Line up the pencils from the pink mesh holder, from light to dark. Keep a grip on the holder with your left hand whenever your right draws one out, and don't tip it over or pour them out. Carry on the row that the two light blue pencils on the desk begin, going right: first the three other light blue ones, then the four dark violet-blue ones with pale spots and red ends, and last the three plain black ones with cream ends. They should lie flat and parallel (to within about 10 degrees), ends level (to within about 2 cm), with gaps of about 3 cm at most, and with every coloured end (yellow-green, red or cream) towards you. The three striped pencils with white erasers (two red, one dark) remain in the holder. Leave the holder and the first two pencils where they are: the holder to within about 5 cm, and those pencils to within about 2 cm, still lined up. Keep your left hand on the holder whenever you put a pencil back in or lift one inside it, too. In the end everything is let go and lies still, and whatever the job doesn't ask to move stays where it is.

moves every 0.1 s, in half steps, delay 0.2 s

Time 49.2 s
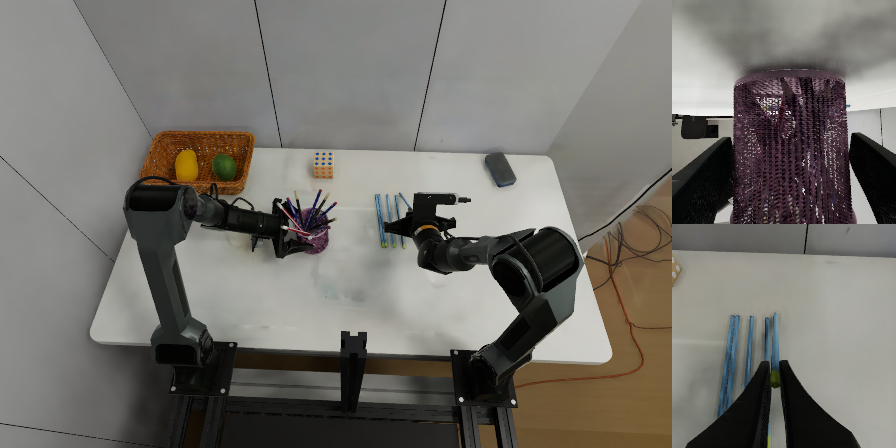C559 R544709386495555583600501505006 L479719381586550511485504599084

R509580463
R510570471
R509560478
R507544483
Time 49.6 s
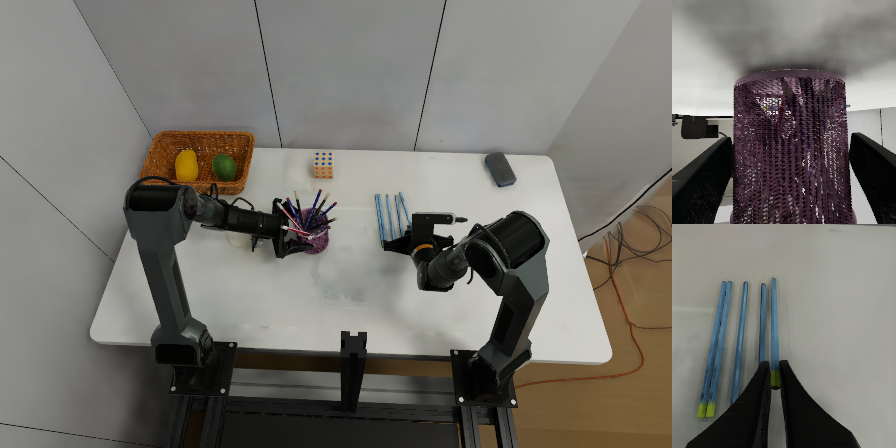C559 R544720381495557582600500505006 L479719381586550511485504599084

R507534488
R508520489
R508512489
R508506489
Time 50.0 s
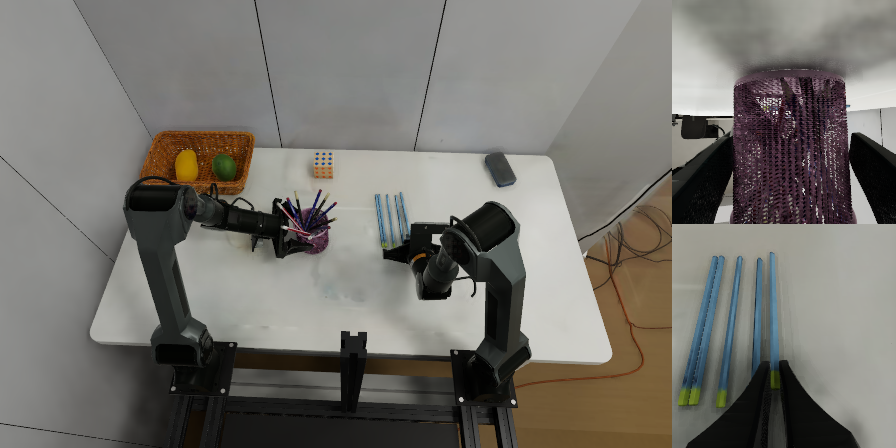C559 R545727380496557582600501505006 L479719381586550511485504599084

R508506489
R508506489
R508506489
R508506489
R508506489
R508504489
R508506489
R505504493
R505502493
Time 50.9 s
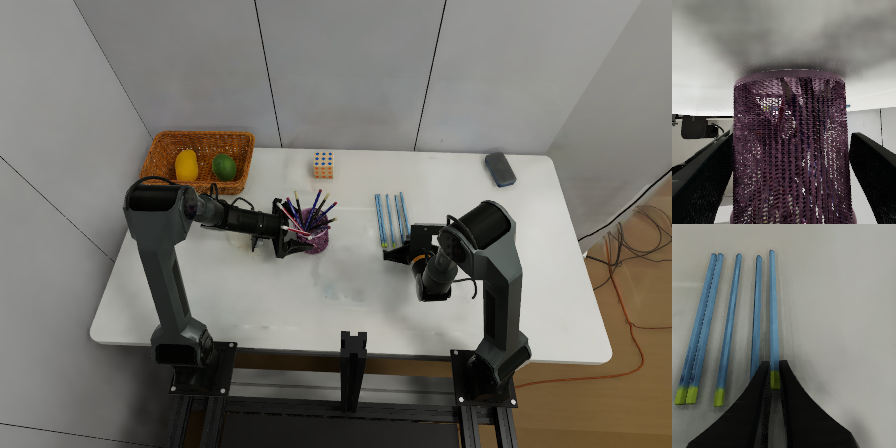C559 R545728379496557582600500505006 L479719381586550511485504599084

R505502493
R504502494
R504502494
R505502496
R506502495
R506502495
R505502496
R504502494
R504502494
R506502495
R506502495
R506502495
R505502496
R505502496500500500514
R505502496500500500513
R503500496500500500507
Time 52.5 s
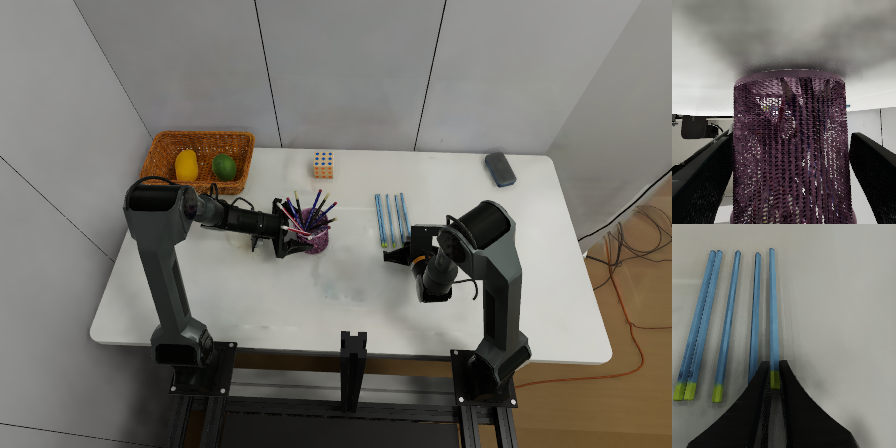C559 R545728379496557582600500505008 L479719381586550511485504599084

hold
hold
hold
R502486504497506508500
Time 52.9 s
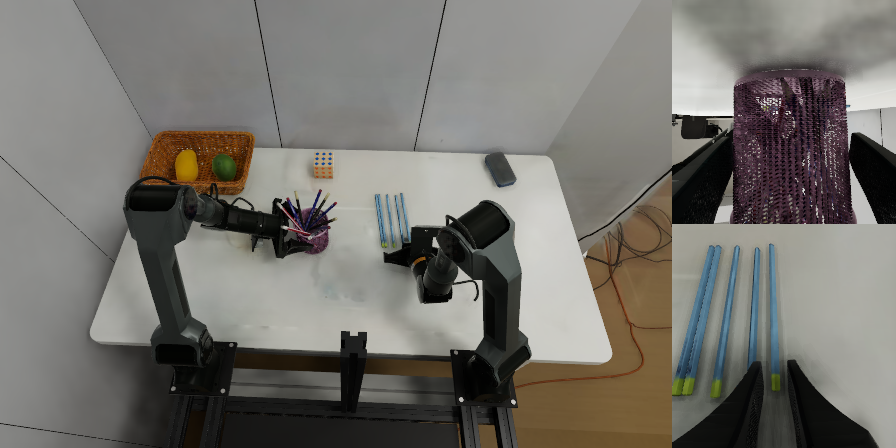C559 R545729378496558581600500505018 L479719381586550511485504599084

R501478506494512516500
R499462512485522534500
R495450518479532548500
R483444519472540562500
R472448516468542571500
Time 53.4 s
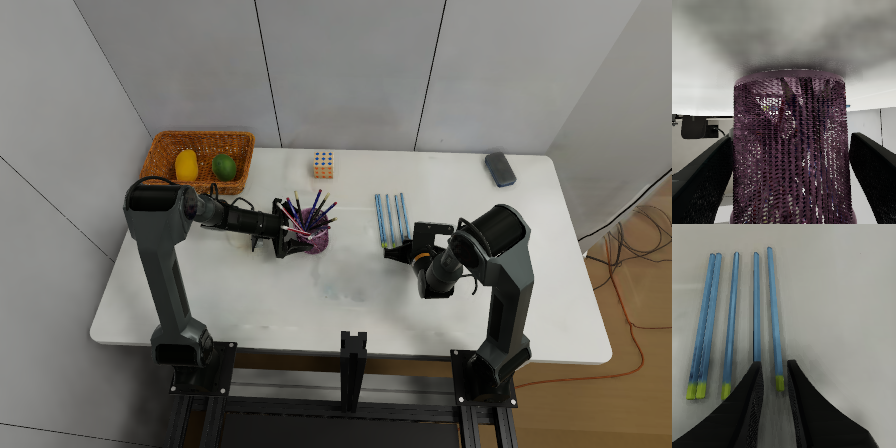C559 R545725378494562579599510499018 L479719381586550511485504599084

R461456510461542575500
R453464505457540576500
R445468502453538574500
R441468502452538575500
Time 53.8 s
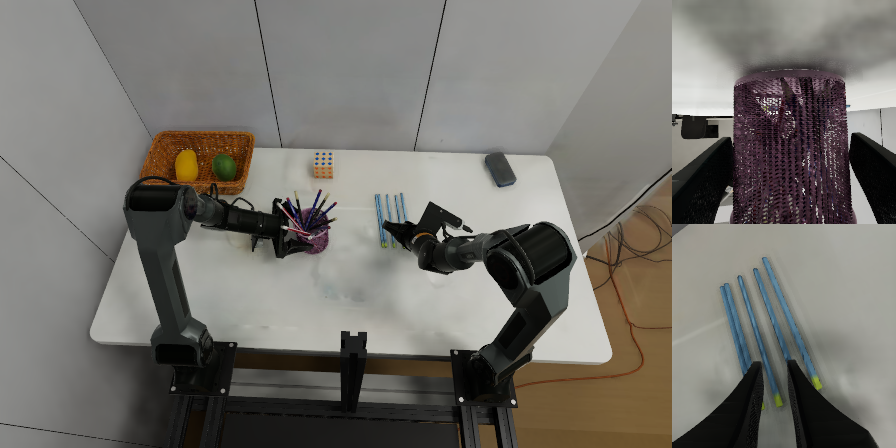C559 R540718380487572568586543472018 L479719381586550511485504599084

R438468501449538574500
R436466502449538574500
R434464501448536572500
R433464499445534571500
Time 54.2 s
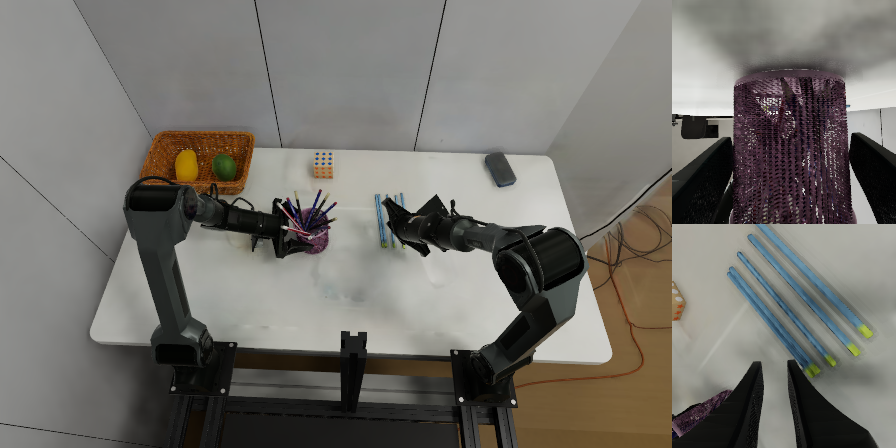C559 R530714380470580552555559441018 L479719381586550511485504599084

R431464500440534569500
R431462500440532569500
R434458501437532568500
R434456501437530568500
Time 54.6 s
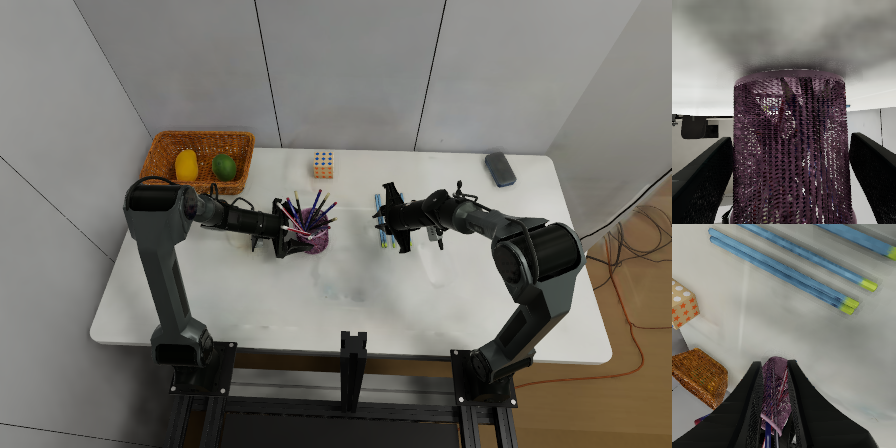C559 R520708381450578537519552416018 L479719381586550511485504599084

R436452505436528569500
R436448506435528567500
R442448508439524563500
R446448508442522559500
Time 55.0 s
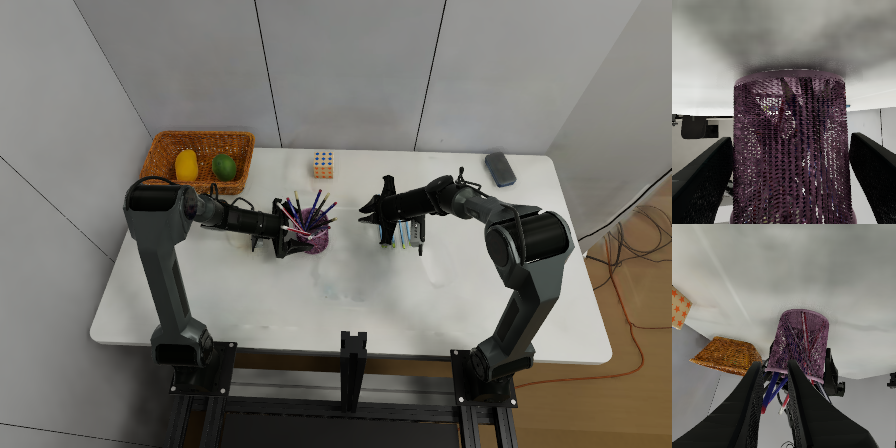C559 R511703381430567523488521403018 L479719381586550511485504599084

R460454508455516549500
R469458509466512539500
R481468507481506525500
R489474505490502516500
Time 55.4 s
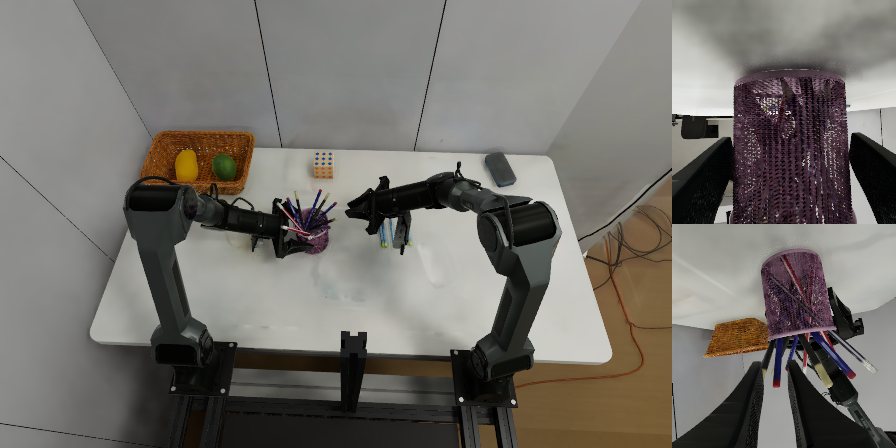C559 R503698383416551515475486404018 L479719381586550511485504599084

R494480505496500511500
R495482504499500507500
R495482504499500507500
R495482504499500507500
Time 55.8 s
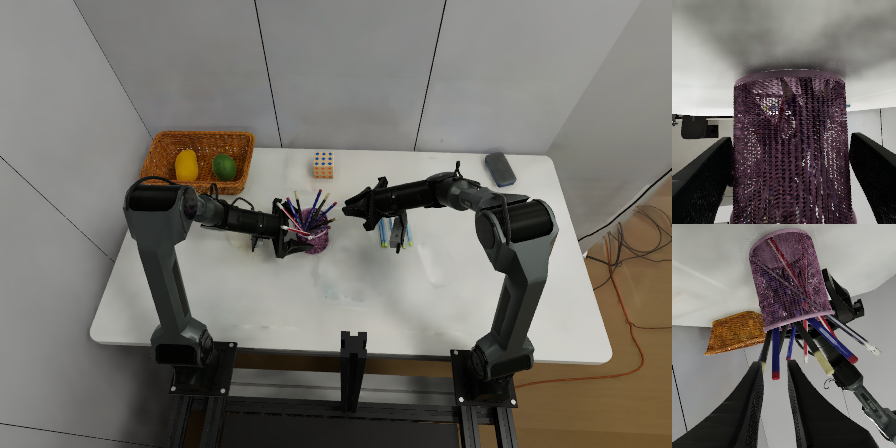C559 R502697383413547514474479406018 L479719381586550511485504599084

R495482504499500507500
R495482504499500507500
R495482504501500506500
R495482504501500506500
R495482504501500506500
R495482504501500506500
R495482504501500506500
R497484504501500506500
R499488503
R500494500
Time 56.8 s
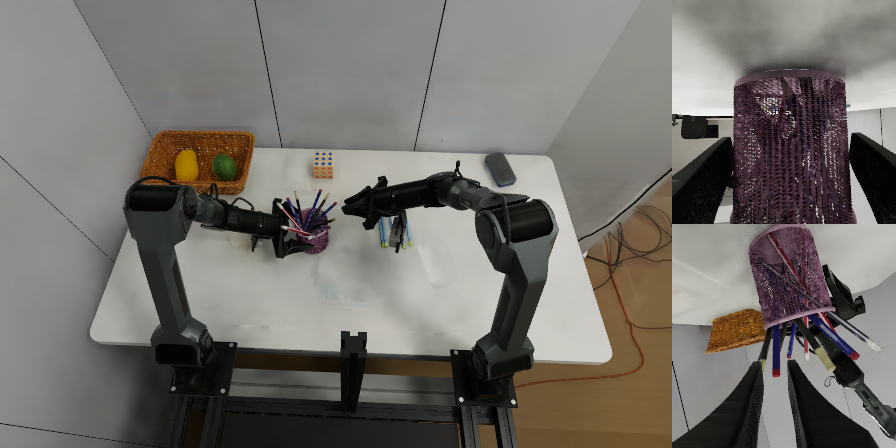C559 R501696383412546514474478406018 L479719381586550511485504599084

R501496502
hold
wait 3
R487504502500498500500
R475512503500496500500
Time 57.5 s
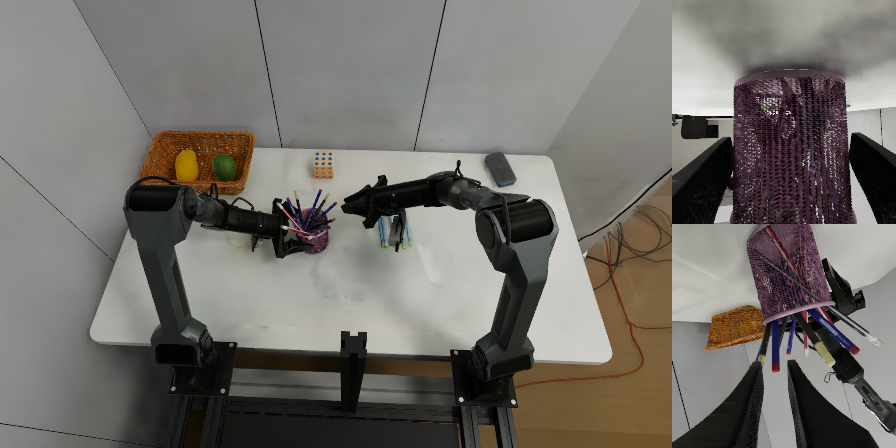C559 R501695384412545514474478406018 L479719381586550511485504599084

R462520505
R457526503
R460524504
R468522507
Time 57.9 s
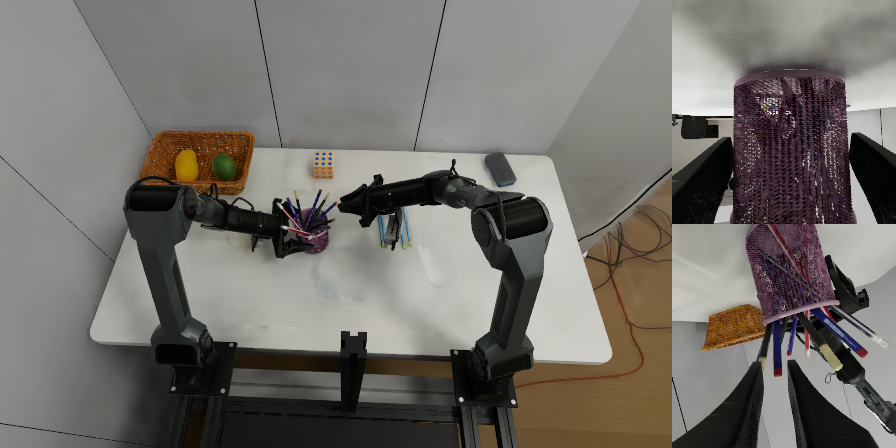C559 R498696384411544513475477406018 L479719381586550511485504599084

R480516505
R491512504
R495510503
R496508502
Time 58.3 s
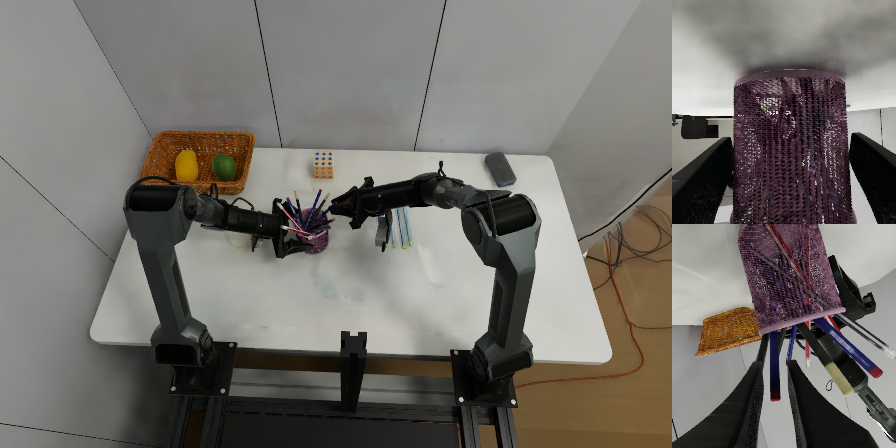C559 R494698385411544512476477406018 L479719381586550511485504599084

R496508502
R496508502
R496508502
R498508501
R498506501
R498504501
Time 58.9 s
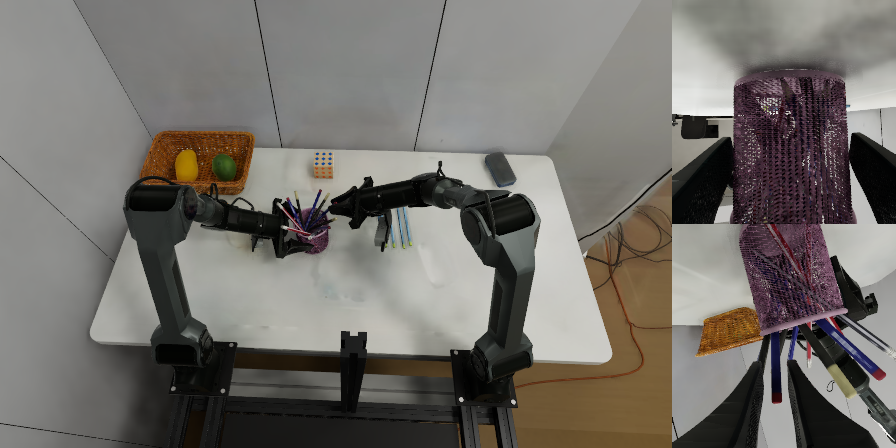C559 R493699385411544512476477406018 L479719381586550511485504599084

hold
hold
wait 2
R500502500500500500495
R500502500500500500495
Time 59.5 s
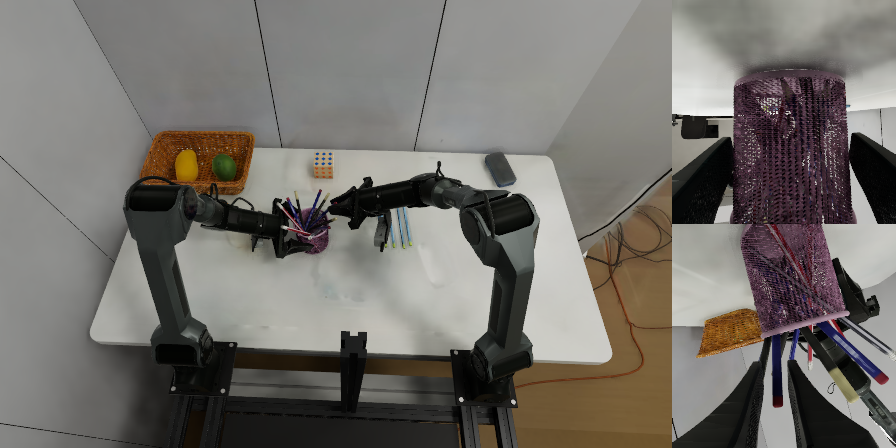C559 R493699385411545513475478406018 L479719381586550511485504599084

R500500500500500500493
R500500500500500500494
R502500499500500500495
R500500500500500500495
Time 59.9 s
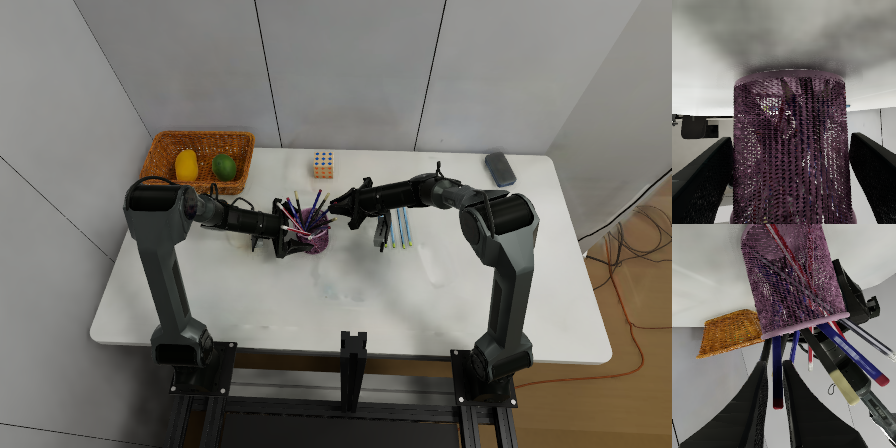C559 R493699385412545513475478406007 L479719381586550511485504599084

R500500500500500500495
R502500499500500500495
R502500499500500500495
R502500499500500500506
R512486501504496500500
R522470500506492499500
R535448499509486500500
R547430500510486502500
